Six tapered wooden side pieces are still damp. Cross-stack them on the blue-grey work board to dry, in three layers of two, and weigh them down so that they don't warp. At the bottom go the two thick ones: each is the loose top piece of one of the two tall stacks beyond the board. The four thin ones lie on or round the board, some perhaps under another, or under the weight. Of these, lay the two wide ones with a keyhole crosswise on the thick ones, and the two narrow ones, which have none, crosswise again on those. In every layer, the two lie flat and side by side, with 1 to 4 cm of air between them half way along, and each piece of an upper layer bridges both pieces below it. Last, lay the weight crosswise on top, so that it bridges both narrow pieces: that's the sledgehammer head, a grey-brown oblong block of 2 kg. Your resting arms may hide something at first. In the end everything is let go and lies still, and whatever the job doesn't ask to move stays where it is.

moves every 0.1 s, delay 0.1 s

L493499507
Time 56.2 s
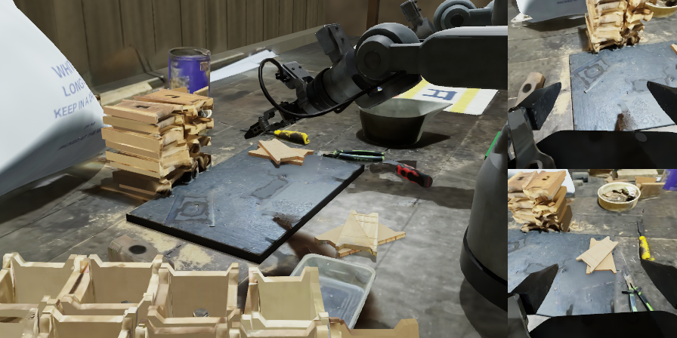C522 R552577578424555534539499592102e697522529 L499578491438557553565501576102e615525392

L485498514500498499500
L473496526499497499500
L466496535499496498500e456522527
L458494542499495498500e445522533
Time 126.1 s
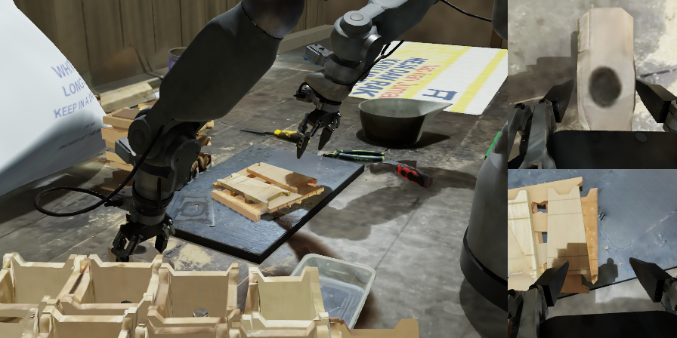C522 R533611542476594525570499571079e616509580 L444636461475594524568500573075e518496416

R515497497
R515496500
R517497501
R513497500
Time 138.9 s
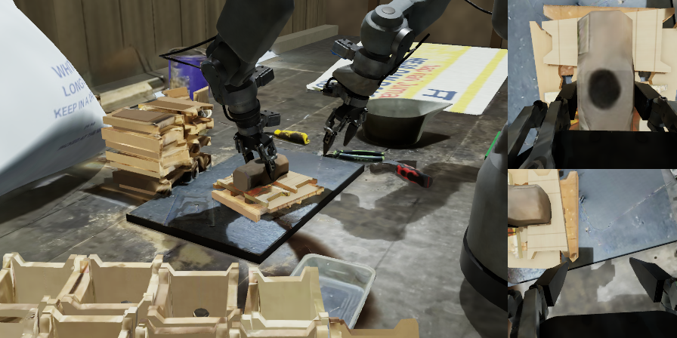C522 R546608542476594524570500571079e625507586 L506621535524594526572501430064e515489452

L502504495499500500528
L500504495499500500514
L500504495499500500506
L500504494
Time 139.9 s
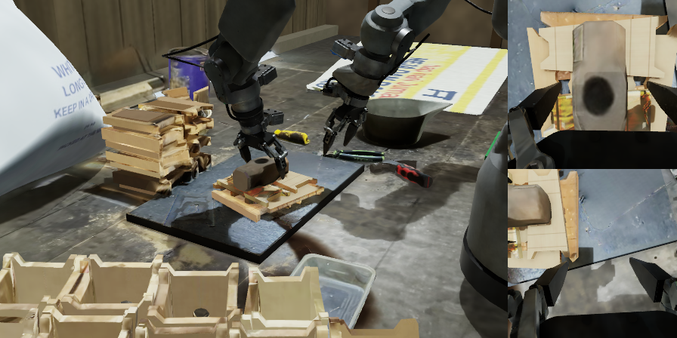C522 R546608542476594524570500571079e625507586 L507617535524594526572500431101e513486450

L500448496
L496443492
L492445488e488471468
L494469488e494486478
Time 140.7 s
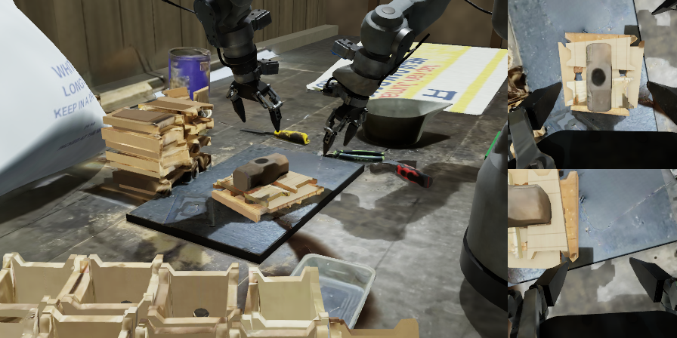C522 R546608542476594524570500571079e625507586 L504592532525593526572501430101e506472438

L500505494
L500505494
L500505494
L500505494
L500505494
L500504494
L500503496
L500502498
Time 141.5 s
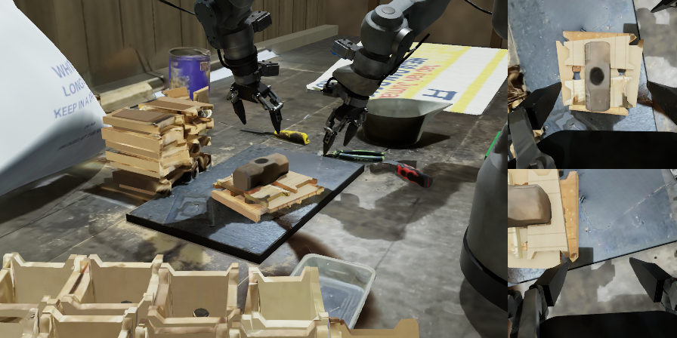C522 R546608542476594524570500571079e625507586 L504592532525594526572500430101e506472438

L500501498
L500501498
hold
hold
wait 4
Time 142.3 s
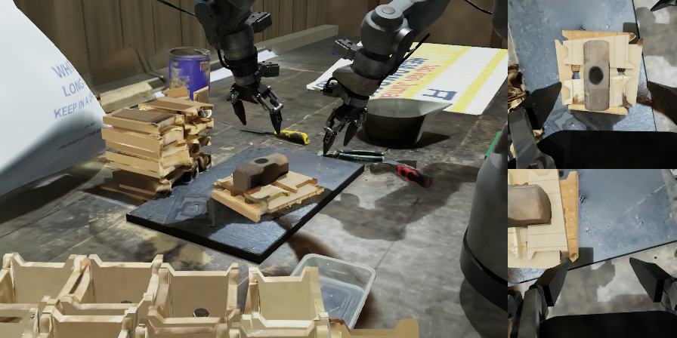C522 R546608542476594524570500571079e625507586 L504593531525594525572500430101e506472438

hold
hold
hold
hold
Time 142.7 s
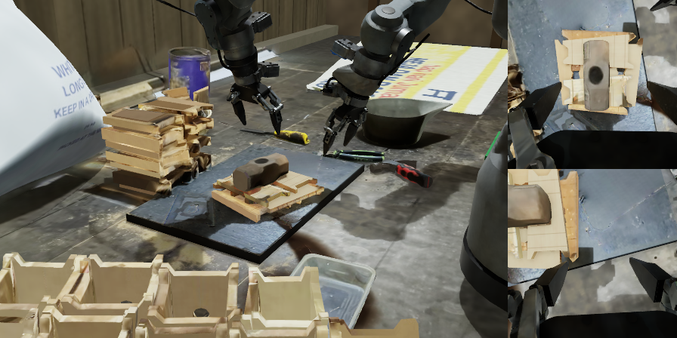C522 R546608542476594524570500571079e625507586 L504593531525594525572500430101e506472438

hold
hold
hold
hold
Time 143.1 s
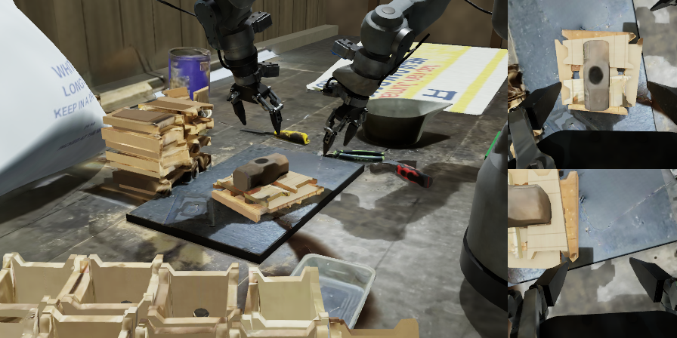C522 R546608542476594524570500571079e625507586 L504593531525594525572500430101e506472438

hold
hold
hold
hold
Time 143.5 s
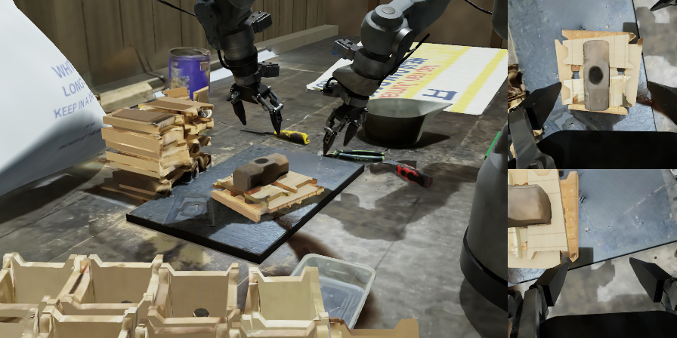C522 R546608542476594524570500571079e625507586 L504593531525594525572500430101e506472438

done
